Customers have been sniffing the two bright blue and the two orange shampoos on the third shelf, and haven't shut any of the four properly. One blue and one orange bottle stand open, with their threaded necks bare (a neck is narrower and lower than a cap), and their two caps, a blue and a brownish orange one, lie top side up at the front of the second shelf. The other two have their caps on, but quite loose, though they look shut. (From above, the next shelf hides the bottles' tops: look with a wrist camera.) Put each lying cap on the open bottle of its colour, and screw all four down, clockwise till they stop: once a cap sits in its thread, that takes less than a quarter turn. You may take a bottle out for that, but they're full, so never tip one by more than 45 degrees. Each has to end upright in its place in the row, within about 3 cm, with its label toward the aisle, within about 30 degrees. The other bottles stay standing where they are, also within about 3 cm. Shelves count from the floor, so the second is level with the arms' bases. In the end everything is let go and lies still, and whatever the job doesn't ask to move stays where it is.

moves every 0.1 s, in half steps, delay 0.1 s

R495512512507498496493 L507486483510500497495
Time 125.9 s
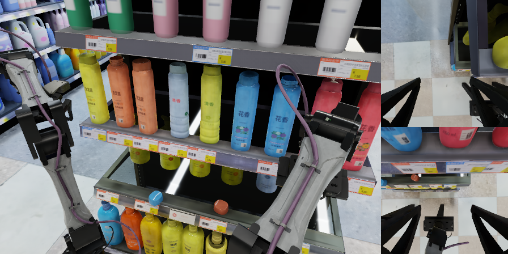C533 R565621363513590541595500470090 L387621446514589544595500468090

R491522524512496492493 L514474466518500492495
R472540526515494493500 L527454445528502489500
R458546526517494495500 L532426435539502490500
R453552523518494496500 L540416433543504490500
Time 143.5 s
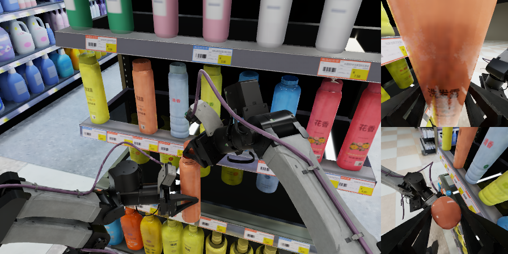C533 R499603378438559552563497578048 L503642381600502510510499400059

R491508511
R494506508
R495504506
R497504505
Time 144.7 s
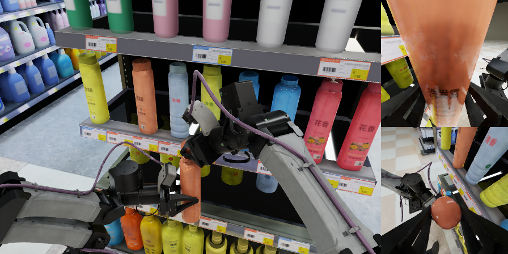C533 R498604380439559553564497577048 L503642381600503510510499400059

hold
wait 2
R498510501
R499518503
R499524503
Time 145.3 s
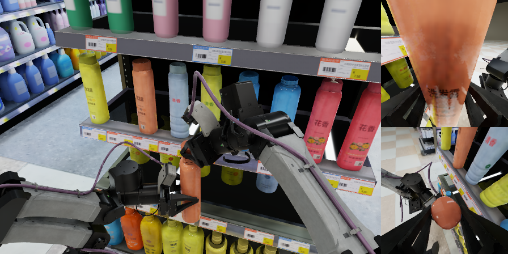C533 R498605380439559553564497577048 L503642381600503510510499400059

R499524504
R499528503
R499530503 L500496500
R498532501 L500494500
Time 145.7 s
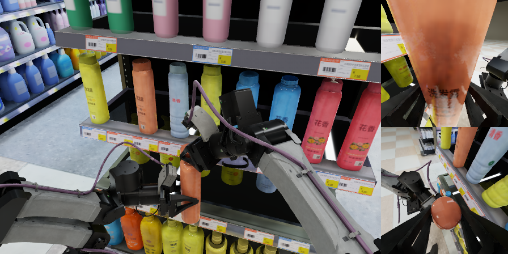C533 R497609381438558553564497577048 L503643381599504509509499400059

R499520503 L500494500
R498510501 L500494500
R498518501 L500494500
R500524500 L500494500
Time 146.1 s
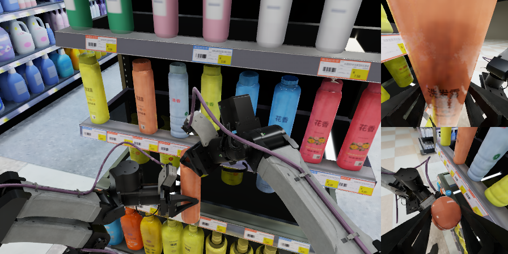C533 R497611381439558554564497577048 L503643381599504510510499400059

R500528500 L498494501
R499532498492500496490 L500494500
R499532498492498494490 L499494498
R499532498490498495490 L499494498
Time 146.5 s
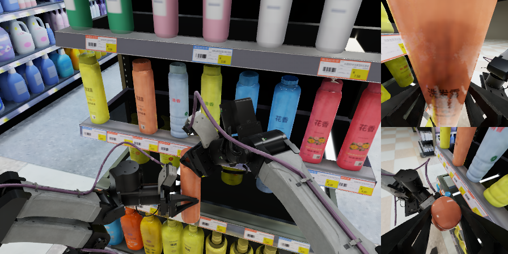C533 R497611381438555556565496576048 L503643381599504510510499401059

R499532498489498493490 L499494498
R499532498489498493490 L499494498
R499532498489498493490 L499494498
R499530498489498493490 L499494498
R501528496492498494490 L499494498
R501526496492498494490 L499494498
R501526496492498494490 L499494498
R501526496492498494490 L499494498
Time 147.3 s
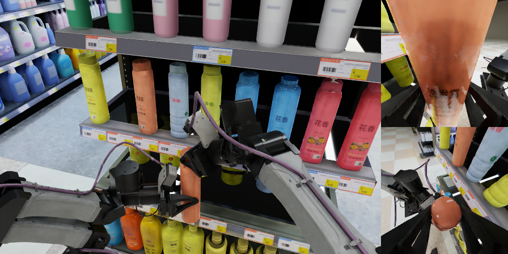C533 R497611381438555556565496576048 L503643381599504510510499401059

R501526496492498494490 L501494496
R501528497494510494490 L499504503498488501490
R504530501496522493490 L496514508495476504490
R506530500493536492490 L495506512496460501490
R512526505491548492490 L495496518497450499490
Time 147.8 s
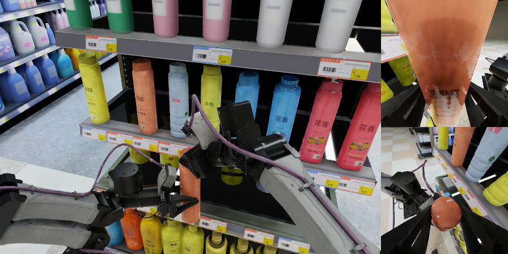C533 R497611380440554560568495573048 L502643381599504516516499401059

R516520510492556494490 L495478525496440493490
R521516514492560494490 L495466529499440490490
R522514516492550496490 L493464530503450489490
R524514516493552498490 L491462530503450489490
